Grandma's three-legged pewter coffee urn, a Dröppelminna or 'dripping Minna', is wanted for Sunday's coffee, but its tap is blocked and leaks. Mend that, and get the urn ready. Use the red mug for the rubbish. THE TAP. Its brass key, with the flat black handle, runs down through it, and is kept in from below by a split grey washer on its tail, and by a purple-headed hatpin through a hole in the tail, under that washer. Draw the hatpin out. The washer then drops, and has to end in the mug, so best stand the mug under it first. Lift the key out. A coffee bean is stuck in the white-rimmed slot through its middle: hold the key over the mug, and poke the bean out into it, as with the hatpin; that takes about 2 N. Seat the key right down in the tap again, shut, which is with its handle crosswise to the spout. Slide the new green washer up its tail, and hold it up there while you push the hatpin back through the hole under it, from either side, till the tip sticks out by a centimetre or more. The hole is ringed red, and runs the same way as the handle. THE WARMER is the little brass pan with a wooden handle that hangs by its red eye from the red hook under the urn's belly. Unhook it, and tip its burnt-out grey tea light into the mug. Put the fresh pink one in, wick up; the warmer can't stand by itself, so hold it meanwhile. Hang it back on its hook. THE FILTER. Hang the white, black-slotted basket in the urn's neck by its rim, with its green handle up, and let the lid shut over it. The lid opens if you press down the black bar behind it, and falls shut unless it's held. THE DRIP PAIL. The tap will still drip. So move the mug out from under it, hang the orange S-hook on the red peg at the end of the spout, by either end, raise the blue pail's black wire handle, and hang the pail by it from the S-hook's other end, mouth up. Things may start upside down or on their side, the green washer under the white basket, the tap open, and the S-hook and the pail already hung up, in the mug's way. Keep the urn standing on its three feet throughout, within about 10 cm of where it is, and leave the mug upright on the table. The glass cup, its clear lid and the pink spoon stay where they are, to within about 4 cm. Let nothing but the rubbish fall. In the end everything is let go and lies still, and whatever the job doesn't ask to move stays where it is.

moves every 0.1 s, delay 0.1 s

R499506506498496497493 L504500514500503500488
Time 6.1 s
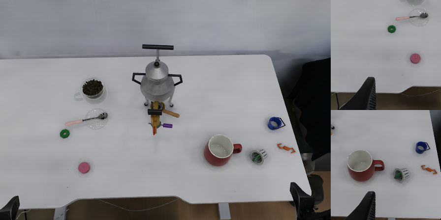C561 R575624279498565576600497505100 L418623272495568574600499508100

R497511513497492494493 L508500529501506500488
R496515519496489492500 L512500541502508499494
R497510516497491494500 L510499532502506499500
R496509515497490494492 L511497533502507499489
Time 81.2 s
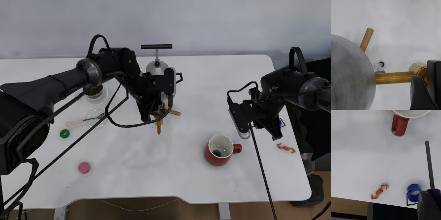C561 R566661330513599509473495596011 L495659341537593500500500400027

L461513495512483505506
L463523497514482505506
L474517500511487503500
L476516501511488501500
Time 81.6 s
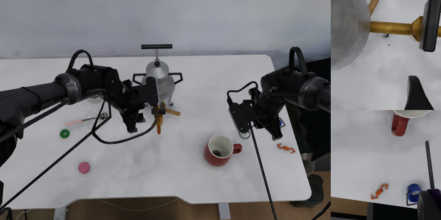C561 R566661330513599509473495596011 L483663338530594515516511402032

L475518500511488500500
L474520499511487500500
L471521500510488498506
L469520502510489497506
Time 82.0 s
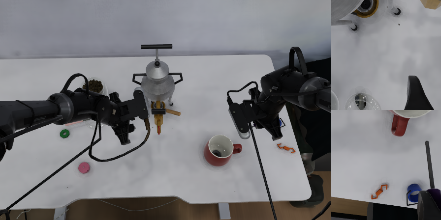C561 R566661330513599509473495596011 L474671336525592529528521406034

L466520503510489496500
L477513504508493496500
L476514503506494494500
L472517502504495492500
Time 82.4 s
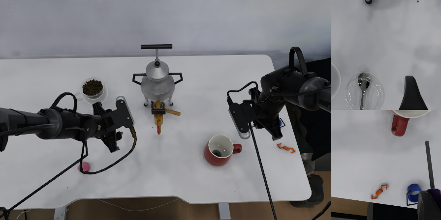C561 R566661330513599509473495596011 L464677336523588541540529413038

L467522499503495491500
L477517498502496493500
L476515499501497492507
L472515500501497490507
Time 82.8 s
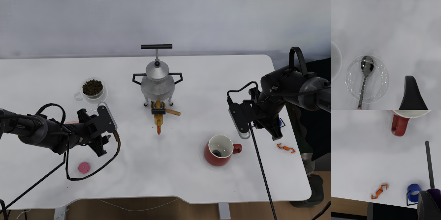C561 R566661330513599509473495596011 L453683336527585546547530417039

L466517499501497488500
L476514498501498490500
L476513498501499490500
L473514498501498488500
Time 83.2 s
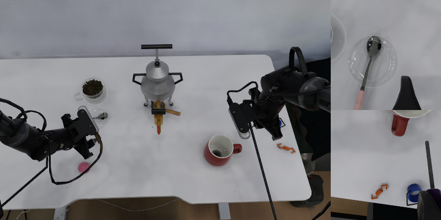C561 R566661330513599509473495596011 L443688336534581549554526420044

L467516497500498486500
L476512496500499489500
L477511498501499488500
L474512501502499487500
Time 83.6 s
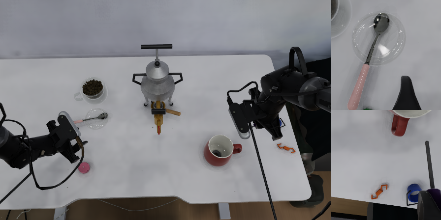C561 R566661330513599509473495596011 L432692335541576551560520422044

L467515501502498485500
L476511500502499489500
L477512502502500488500
L475514505503500486500
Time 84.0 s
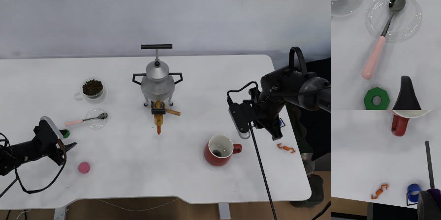C561 R566661330513599509473495596011 L422697335549568554565514425044

L472516507503499484500
L481511504501499488500
L487509504501500489500
L490509506501500490500
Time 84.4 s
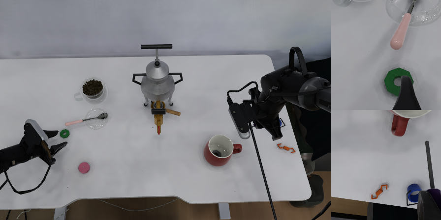C561 R566661330513599509473495596011 L412702338555560558568508427044

L491509507501501491500
L491508506501500492500
L494506504501500493500
L496505502500500494500
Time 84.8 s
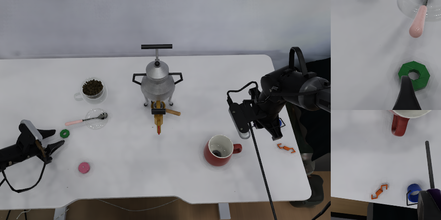C561 R566661330513599509473495596011 L409705341559554560569504428044

L496504502500501495500
L496504503500501495500
L496504502500501495500
L497504502500500495500
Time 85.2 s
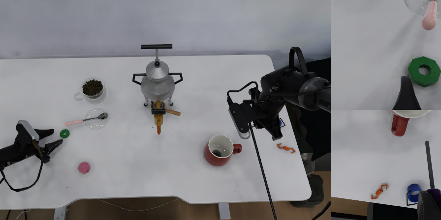C561 R566661330513599509473495596011 L406707342561551561570502428044

L499503500500500496500
L501501499500501497500
L502500498
L502500498
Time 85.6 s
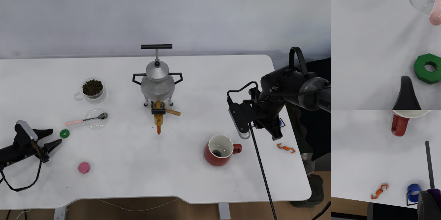C561 R566661330513599509473495596011 L405708343562549561570501429044

L502500498
L502500498
L502500499
hold
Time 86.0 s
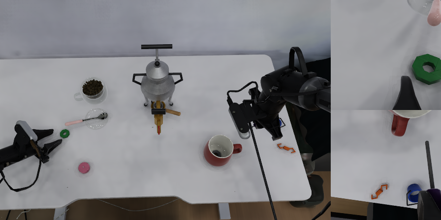C561 R566661330513599509473495596011 L406708342563549561570500428044

hold
hold
L505504504
L510507508
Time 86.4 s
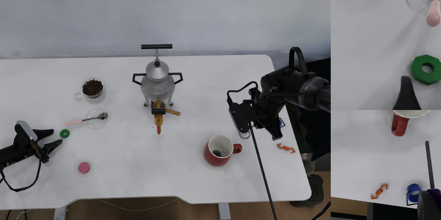C561 R566661330513599509473495596011 L406708342563548561569499428044

L514510511
L516510514
L513508512
L509506510
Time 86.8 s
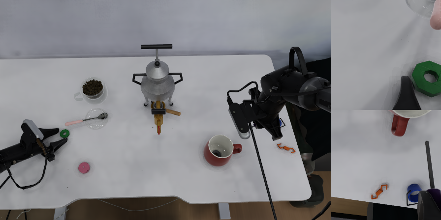C561 R566661330513599509473495596011 L410711345564548560569498428044

L504504506
L502503504
L501502502
L501502502
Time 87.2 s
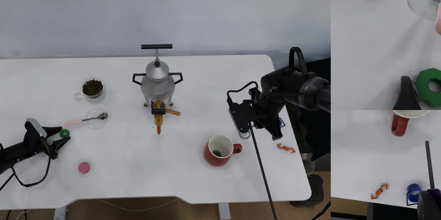C561 R566661330513599509473495596011 L411711347564548560569498428044

L501502502
L501502502
L501502501
L500502500499500501460
L500502500499500501460
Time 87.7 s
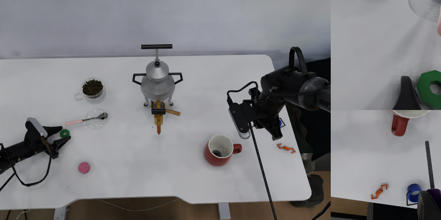C561 R566661330513599509473495596011 L411711347564547561570498428039

L499502500499500501467
L499502499499500501467
L499502499499500501467
L499502499
L499502499
R488509501505501503490 L499499499
R476519502509502506490 L499497499
R467526502512503509490 L500494499
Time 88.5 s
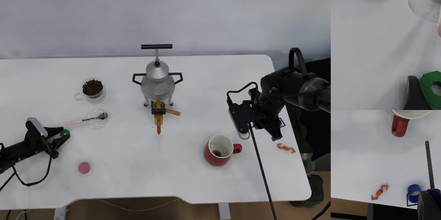C561 R565662329511599511473493596011 L411711347564548561569499428033

R474519502509502507490 L500494499
R474521502509502508490 L492488491
R471526502510501509490 L484481483
R468529501510501510490 L480476479
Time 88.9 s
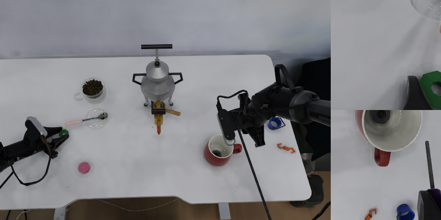C561 R556667330502597523478478595011 L410711346562550560570500428033

R467528501509501512490 L499476479502504498490
R468526502508500514490 L521477480501508498490
R469524502508500514490 L535479481501511497490
R470520503506499515490 L541480485502513498490
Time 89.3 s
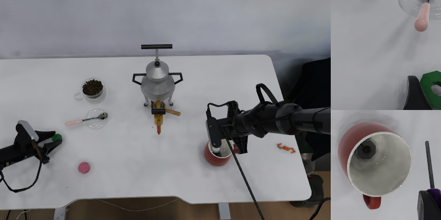C561 R546675332490594533483465592011 L409705340564551557567499426033

R471517503504499517490 L544479489502513498490
R473515503502498517490 L543479492502512498490
R473513503500497518490 L544480496502512497490
R475511503499496517490 L544480498502512497490
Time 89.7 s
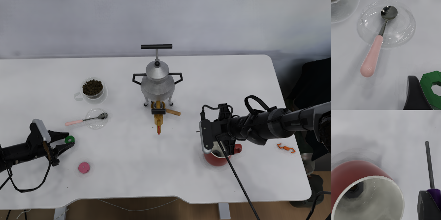C561 R537680334474588539489457590011 L423701336572551547556498417033

R477509504498496517490 L543481500502511497490
R476505507498496518490 L543481501501510497490
R476503508498496518490 L544483502500509497490
R477502508497496518490 L543483502500509497490
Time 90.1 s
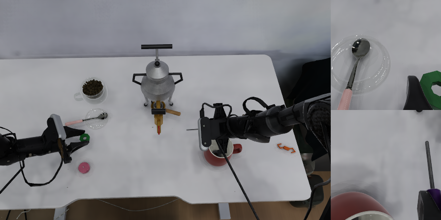C561 R531682337457582537494456590011 L437697337577551537544500410033

R477501507497496518490 L544485503500509497490
R477500507496495518490 L544485503500509496490
R478499507496495518490 L543486504501508496490
R479500503496496512490 L542486506501508496490
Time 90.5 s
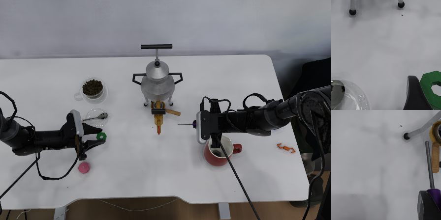C561 R525681341442574534499457590011 L451695336581551527533498405033

R480501498497498507490 L543486507501509497490
R482503496497499504490 L542486507501509497490
R485503494498498503490 L543486506501509497490
R490503495498499502490 L544486505501509496490
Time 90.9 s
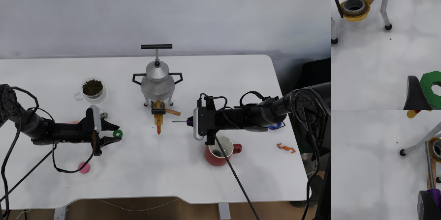C561 R520681342436570532500458591011 L465694338584551518522498402033

R493503496 L543486504501508496490
R494503496 L544486503501508496490
R495503497 L543488501500508497490
R496503497 L540489501500508497490
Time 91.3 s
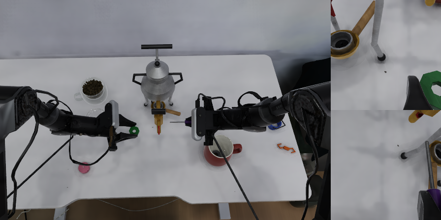C561 R519681342436570531499458591011 L479692340586550511512500401033

R496502497 L529491500499506497490
R497501498 L523494498499504497490
R498500499 L520495498498502497490
L517495498499501497490
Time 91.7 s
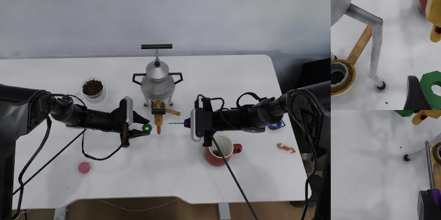C561 R518682341435570530500460592011 L488690341586550506506501400033

L516495499499500497490
L514494500499500497490
L513494500499500497490
L512494500498500497490
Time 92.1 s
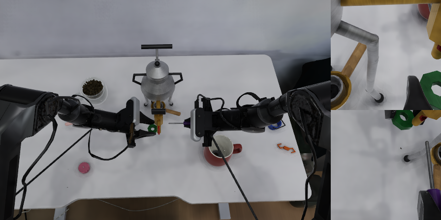C561 R518682341435570530500460592011 L493690341586550505505501400033

L512494500498500497490
L512494500499500497490
L512494500499500497490
L509495500499500497490
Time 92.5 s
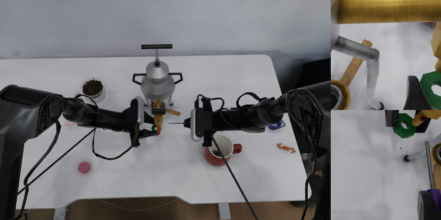C561 R518682341435570530500460592011 L496690341586550505505501400033

L505495500499500497490
L503495500499500497490
L503495500499500497490
L503494500499500497490
L503494500499500497490
L503494499499500497490
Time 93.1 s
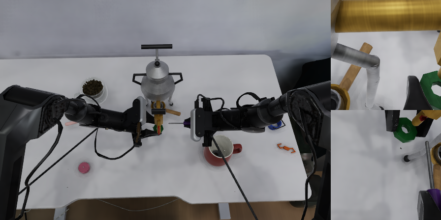C561 R518682341435570530500460592011 L497690341586550505506501400033

L502495499
L502496499
L501498499
hold
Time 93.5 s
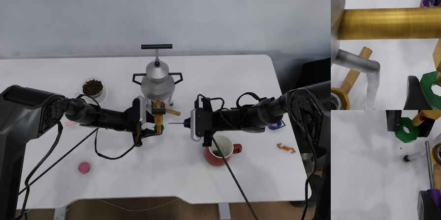C561 R518682341435570530500460592011 L498689341587548505506500400033

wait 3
L499498501
L499496502499499501490
L499494502
L499493501
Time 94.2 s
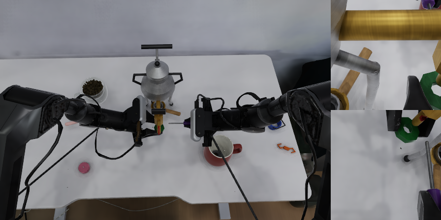C561 R518682341435570530500460592011 L498689341588548505506499400033

L499490501
L498489500
L498489498
L498490497
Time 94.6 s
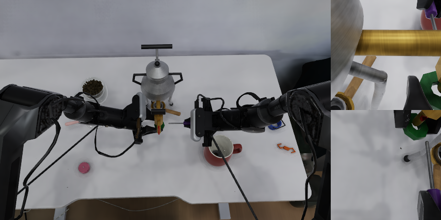C561 R518682341435570530500460592011 L498686342588548506507499400033

L498489498
L498489499
L498492499
L499493499
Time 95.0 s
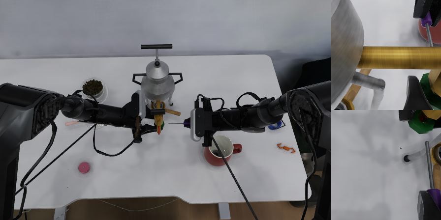C561 R518682341435570530500460592011 L498683342588547505507499400033

L498493499
R497500499 L498494499
R494500499 L499495499
R492499499500501501490 L499496499
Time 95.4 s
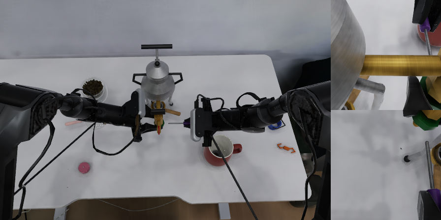C561 R518682341435569530500460592011 L498681341588547505507498400033

R494500500 L499497499
R498500500 L499498500
hold
hold
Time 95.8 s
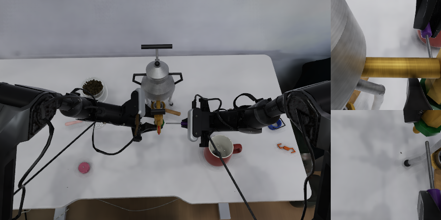C561 R516682341434569531501460592011 L498680341588547505507498400033

hold
hold
hold
hold
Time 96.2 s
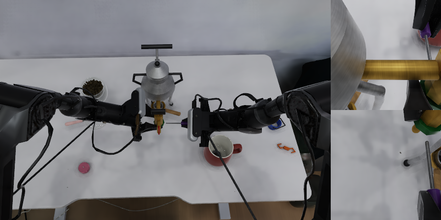C561 R516682341434569531502460592011 L498680341587549505507499400033

hold
hold
R496501498
R493501497
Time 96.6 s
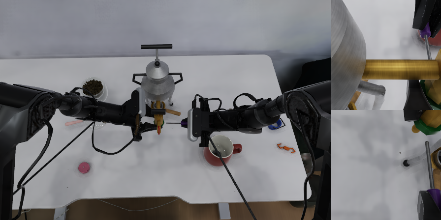C561 R516682341434569531501460592011 L498680342587549505507499400033

R494501497
R495501499
R494501500
R494501500
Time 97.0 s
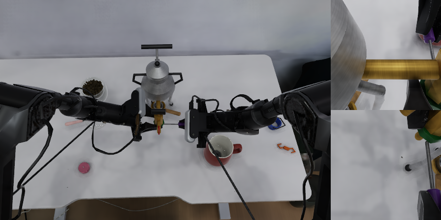C561 R514682340434569531501460592011 L498680342587549506507499400033

R495500501
R497500503
R498500504
R498500504
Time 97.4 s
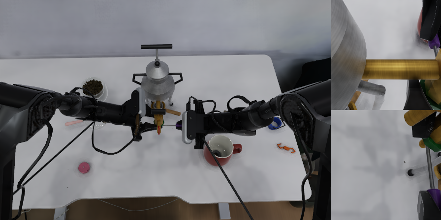C561 R512682339434569530500460592011 L498680342587549506507499400033

R498501504
R499501504
R500500504
R501500504
